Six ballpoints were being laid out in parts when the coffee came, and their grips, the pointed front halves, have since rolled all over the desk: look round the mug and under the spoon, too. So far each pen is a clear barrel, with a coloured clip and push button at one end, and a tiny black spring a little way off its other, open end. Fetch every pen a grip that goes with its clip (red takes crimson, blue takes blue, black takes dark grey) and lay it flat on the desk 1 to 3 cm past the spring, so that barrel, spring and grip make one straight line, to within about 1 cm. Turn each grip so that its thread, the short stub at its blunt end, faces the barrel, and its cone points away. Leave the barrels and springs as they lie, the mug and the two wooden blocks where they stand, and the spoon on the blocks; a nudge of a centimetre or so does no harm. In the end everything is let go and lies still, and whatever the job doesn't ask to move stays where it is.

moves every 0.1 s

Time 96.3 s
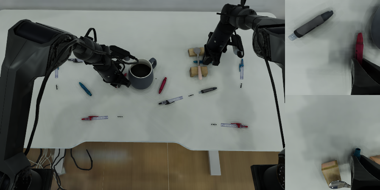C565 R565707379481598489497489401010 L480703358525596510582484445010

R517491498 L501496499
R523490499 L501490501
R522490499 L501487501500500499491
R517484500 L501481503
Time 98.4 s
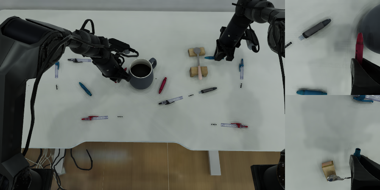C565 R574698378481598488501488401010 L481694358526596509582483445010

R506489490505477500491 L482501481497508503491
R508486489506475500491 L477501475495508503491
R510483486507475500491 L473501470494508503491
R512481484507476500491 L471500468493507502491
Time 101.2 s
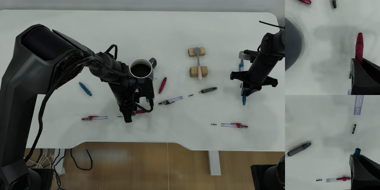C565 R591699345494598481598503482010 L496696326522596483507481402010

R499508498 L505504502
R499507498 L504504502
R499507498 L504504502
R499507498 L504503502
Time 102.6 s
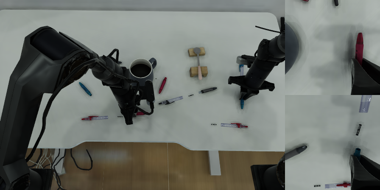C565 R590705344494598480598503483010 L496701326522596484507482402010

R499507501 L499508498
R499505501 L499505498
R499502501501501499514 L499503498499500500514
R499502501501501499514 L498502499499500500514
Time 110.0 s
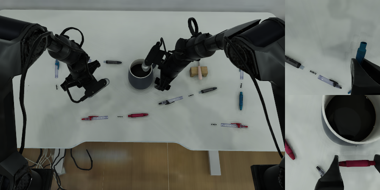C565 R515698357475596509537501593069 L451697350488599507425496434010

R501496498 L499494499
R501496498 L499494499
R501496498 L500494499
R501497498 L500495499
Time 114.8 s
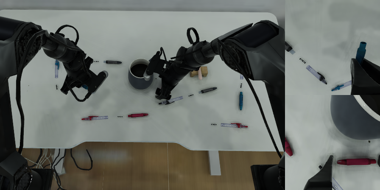C565 R516706353475597507533502594087 L449695349489599504446498416010

R501504498499500500493
R501503498499500500493
R501503498499500500478
R501503498499500500481
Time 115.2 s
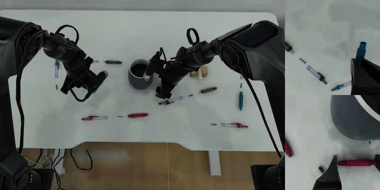C565 R516706353475596507533502594071 L449695349489599504446498416010

R502503497499500499490
R502503497499500499493
R501495499500500499493
R500486501500500500493
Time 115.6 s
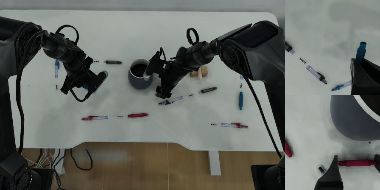C565 R516706353475597507534502594070 L449695349489599504446498416010

R500480502
R499474503
R498474502
R499477500
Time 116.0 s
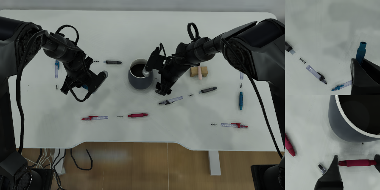C565 R515701354475596508533501594070 L449695349489599504446498416010

R499484499
R500488499
R500492498
R500492499
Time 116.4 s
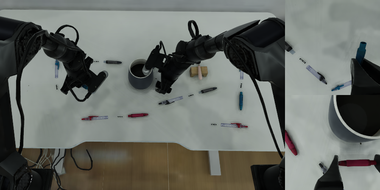C565 R515699354475597508533501594070 L449695349489599504446498416010

R500492499
R500492499
R500494499
R500497499
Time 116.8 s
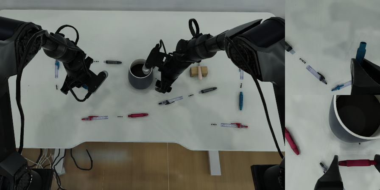C565 R515697354475596508533501594070 L449695349489599504446498416010

hold
hold
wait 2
R503500496497507500490 L498500499500492499491
R507500493494515500490 L497500498500484498491
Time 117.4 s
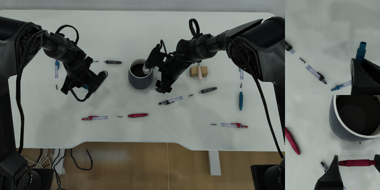C565 R516697353475597507537503593070 L449695349490599504449498414010

R511499487492520499490 L495500497500477497491
R514499484491522498490 L493499496500473497491
R517499482490521497490 L491499495500472497491
R518499480490520497490 L489499494499472497491
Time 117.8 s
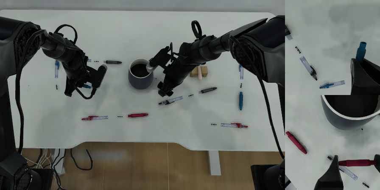C565 R520697348479598503557510581070 L449695349492600504472501404010

R519500480490520497490 L488498492498472498491
R519500480491520497490 L487499490498472498491
R519500481492520496490 L486499489497472499491
R518500481492519496490 L485499488497472499491
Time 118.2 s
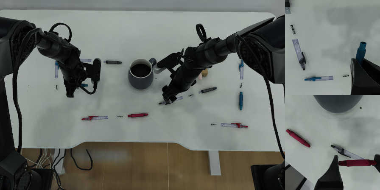C565 R527696342482598497574515566070 L446695349493600501500501400010

R518501482492518496490 L485499487496472499491
R518501483492517496490 L485499487496472499491
R517501484493517496490 L485499486496472499491
R516501484493517496490 L485499486497472499491
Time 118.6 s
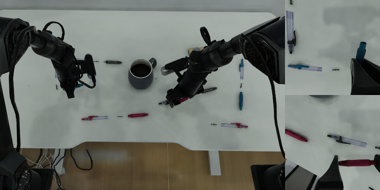C565 R532697336486599492586516549070 L442694348495600497529499404010

R516500484494516496490 L485499486497472499491
R516500484494516495490 L486500487496472500491
R515500485494515495490 L486500487496472500491
R515501486494515495490 L486500487496472500491
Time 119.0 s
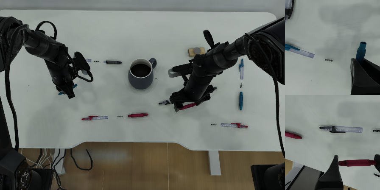C565 R537697331489599487593514532070 L437694346496600494555497416010

R514501486495514495490 L486500488496472500491
R514501486495513496490 L486499487496472500491
R513500487496513496490 L487499487496472500491
R512500488496512496490 L488499488496472500491
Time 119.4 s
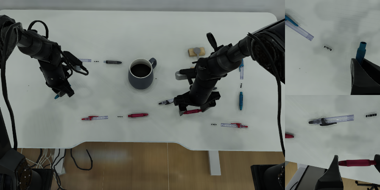C565 R542697327492598484598511518070 L433694344498599490576495436010

R510502490496512496490 L488499488496472500491
R509503491496512496490 L488499488496473500491
R508505492497511496490 L489499489497473500491
R507507493498511495490 L490500490497473500491
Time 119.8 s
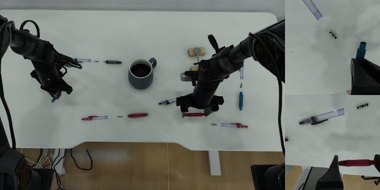C565 R544697325494598482600508505070 L429694342500599488591495460010

R506509494499510496490 L491501490497472500491
R505511495499509496490 L492502489497472500491
R504513496499506497490 L494505490497472500491
R502513497500504497490 L496508491497473500491
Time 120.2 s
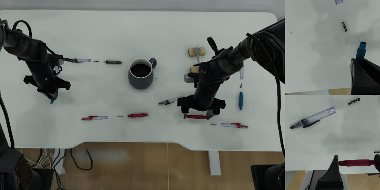C565 R546699323496598481600504496070 L425694341503599488599495487010

R501510498 L498507491497481500491
R501509498 L499509492498485500491
R501508498 L499510493498486500491
R501509498500501499490 L499512493498485500491
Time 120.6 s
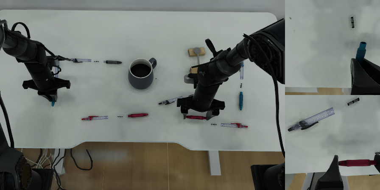C565 R546700323496598482600503494070 L425696340504599487600496504010

R501508497 L500511494499487499491
R501507498 L500508495499491499491
R502506498 L500505495499495499491
R502506498 L499504495499497500491
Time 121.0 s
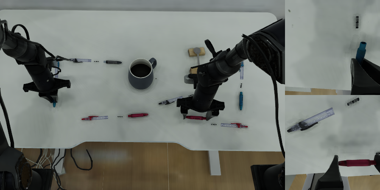C565 R546700323496598482600502493070 L425697340506599488599496511010

R502506497 L499504495
R501505498 L499504494
R501503499 L499503495
L499502497
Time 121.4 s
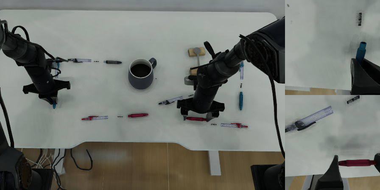C565 R546701323497598481600502493070 L424698339506599487599496513010

hold
hold
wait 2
R500507499 L501507500
R501514497 L501513499
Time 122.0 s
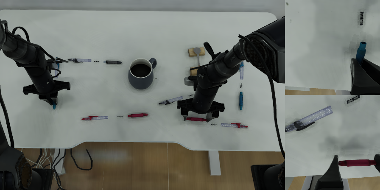C565 R547703322497598481600501493070 L424700338506599487599496513010

R501515497499500501490 L500515499
R500512498 L500512500500500499491
R499507499 L500507501
R499504500 L500504502
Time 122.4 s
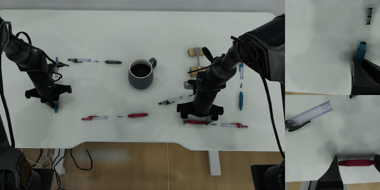C565 R547707321497598481600502494070 L424704337507599486599495514010

R499503501500501500514 L500502503501501500514
R499502501500501500511 L500502504501502500514
R498494503500501500508 L500494505501501500522
R497487505 L500487507502502500512
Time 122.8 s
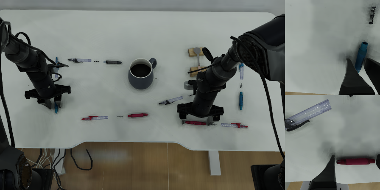C565 R547707321497598480600502494080 L424704337507599486599495515030

R498475508502501501500 L500477507502502500506
R498465511 L499469508
R505461514505504503500 L500468503503501500500
R512462515507508504500 L501470499505501500500
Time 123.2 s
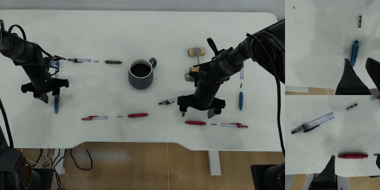C565 R547697325495599485600504493080 L424696340506599490599495515033

R516466515508510505500 L501475498506501500527
R515471515509509505500 L501481499506502501527
R511477514508507504500 L500486502506502501514
R508481513508506504500 L500488503505501501500
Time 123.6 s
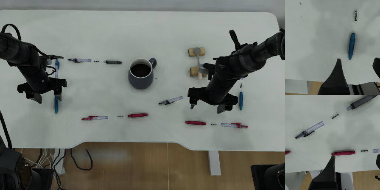C565 R552689328490599492598508484080 L424690338506600494599495515060

R506483511507505504500 L500490503505502500500
R505485510506504503500 L501491503504502500500
R504487510506504503500 L500492503504502501500
R503488509505503502500 L500492504503501501500
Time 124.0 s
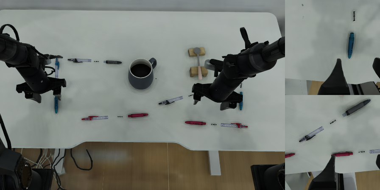C565 R554686330488599498597511481080 L424689337506600497599495514060

R503488509505503502500 L500492504503501500500
R503488509505503502500 L501493504503502500500
R503489508505503502500 L501493503
R502492507504502502500 L500494503
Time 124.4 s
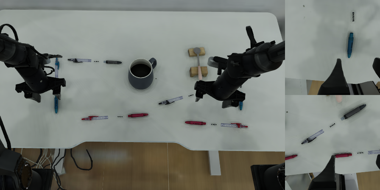C565 R555683331487599501597513479080 L424688338506600498599494514060

R501494506503502501500 L500495503
R500495505 L500496503
R500495505 L500496503
R500495504 L500496503
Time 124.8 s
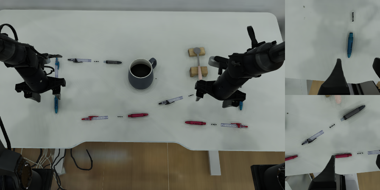C565 R556683331487599502597513479080 L424687338506600499599494513060

R499495504 L500497503
R500496504 L500498502
R500498502
hold
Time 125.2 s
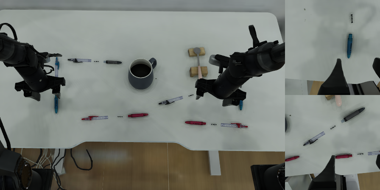C565 R555682332486599503597514478080 L424686338506600499599494513060

hold
hold
hold
hold
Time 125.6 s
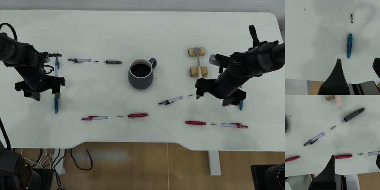C565 R555682332486599504597514478080 L424686338506600500599494513060

hold
hold
hold
hold
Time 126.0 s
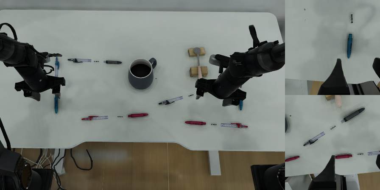C565 R556682332486599504597514478080 L424686338506600500599494513060

hold
hold
hold
hold
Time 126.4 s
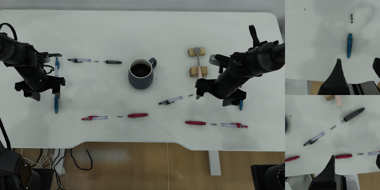C565 R555682332486599504597514478080 L424686338506600500599494513060

done
